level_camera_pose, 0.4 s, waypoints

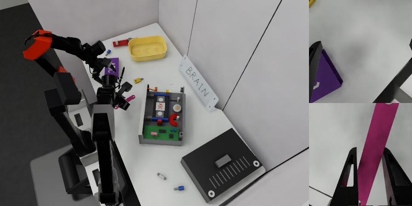R -168 1073 633, 24 87 42, 79 9 -61, 25. L -257 1026 770, 56 79 -25, -40 -1 -92, 103. Camera 1157, 0 86 51, 100 0 0
R458768408524587542579509439025 L436757443556579475460499408103

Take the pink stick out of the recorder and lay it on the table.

R455779408526588540573509432000
